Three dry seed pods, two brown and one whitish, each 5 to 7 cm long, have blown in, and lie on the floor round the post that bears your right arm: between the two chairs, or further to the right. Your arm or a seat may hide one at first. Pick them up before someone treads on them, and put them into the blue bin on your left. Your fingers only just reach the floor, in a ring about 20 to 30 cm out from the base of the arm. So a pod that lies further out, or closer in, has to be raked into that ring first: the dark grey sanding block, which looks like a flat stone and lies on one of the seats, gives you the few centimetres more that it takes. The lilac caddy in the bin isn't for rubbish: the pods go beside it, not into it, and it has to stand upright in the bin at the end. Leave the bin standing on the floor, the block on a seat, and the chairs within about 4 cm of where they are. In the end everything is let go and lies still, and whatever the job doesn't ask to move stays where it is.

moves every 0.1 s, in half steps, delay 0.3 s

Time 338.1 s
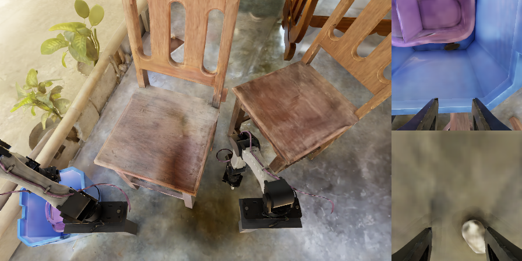C562 R550841343495600501594506466046 L344756317495600504472495596029

R502502496
R502502496
R502502496
R502502496
R502502496
R502502496
R502502496
R502502496
R502502496
R500502496
R500502496
R502502496
R502502496
R500502496
R500502496
R502502498500494500500
R504502500500486500500
R506502504500476500500
R508502506502468500500
R510502509502462500500
R512502509502456498500
R513502511502454498500
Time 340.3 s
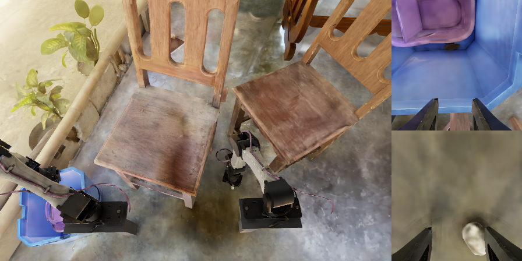C562 R550841344495600502596506472046 L344756317495600504472495596029

R513502513502454498500
R512502509502466500500
R508502502500478500500
R507502490498488500500
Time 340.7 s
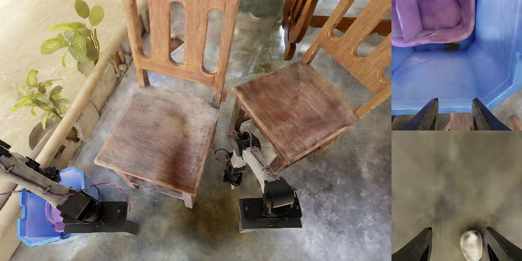C562 R551841345495600502600505492046 L344756317495600504472495596029

R505502482496494500500
R503502476494496500500
R504502472494498502500
R504502470494498502500
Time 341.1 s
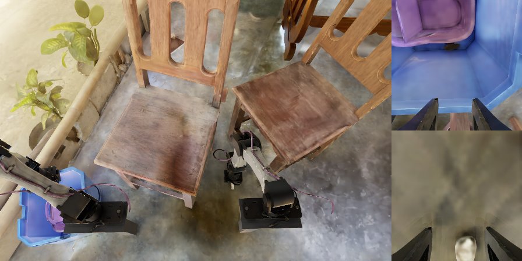C562 R552841345495600502600505503046 L344756317495600504472495596029

R502502468494498502500
R499502474494498502500
R499502484
R499502490
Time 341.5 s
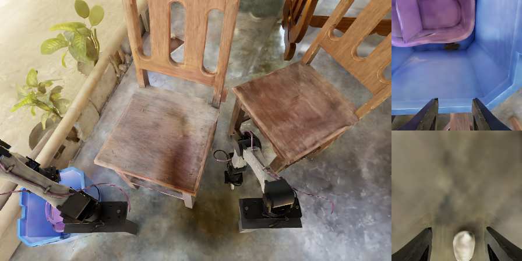C562 R552841343495600500600505503046 L344756317495600504472495596029

R499502490
R499502490
R499502490
R498502492
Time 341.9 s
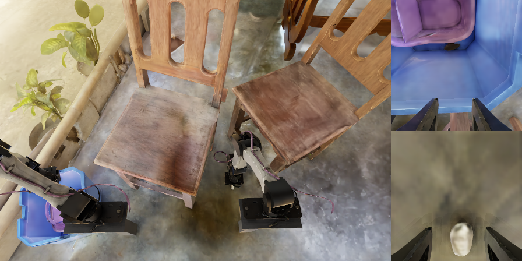C562 R552841341496600499600505503046 L344756317495600504472495596029

R498502494
R498502494
R500502494
R500502494
R500502494
R500502496
R500502496
R500502498
R500502496
R500502498
R500502496
hold
R502502496
R502502498
R500502496
R500502496
R500502496
R502502496
R500502496
R500502496
R500502496
R502502496
R502502496
R504502472494496498500
R503500446488494495500
R504498422482494495500
R503496414480494495500
R501496438486496495500
R501502486496500498500
R501504522504502500500
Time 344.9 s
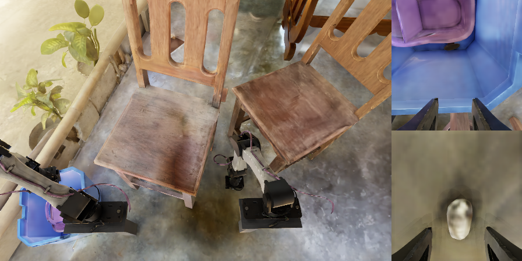C562 R553840332497600492600504506046 L344756317495600504472495596029

R500506542508502500500
R500504536508502500500
R504504530506502500500
R505504524
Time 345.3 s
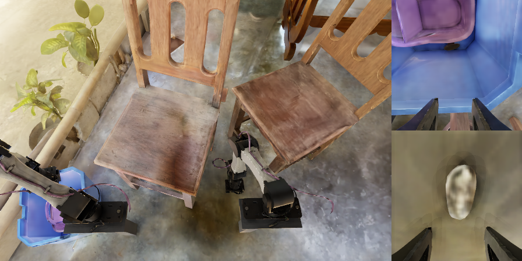C562 R552841331497600491600504507046 L344756317495600504472495596029

R505502522504500500500
R505502520
R505502518504498500500
R505502518
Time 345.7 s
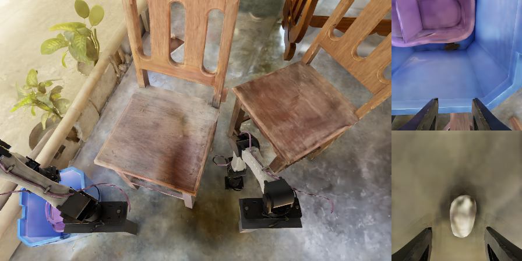C562 R552841335496600494600504506046 L344756317495600504472495596029

R505502518504500500500
R503502520
R503502514
R503502510
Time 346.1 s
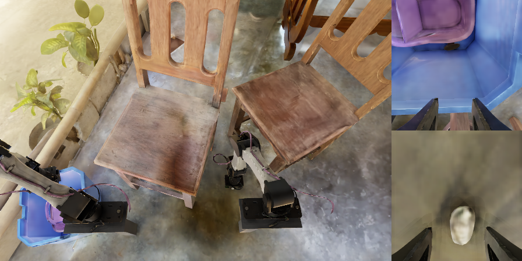C562 R552841337496600495600505506046 L344756317495600504472495596029

R504502506
R504502504
R504502504
hold
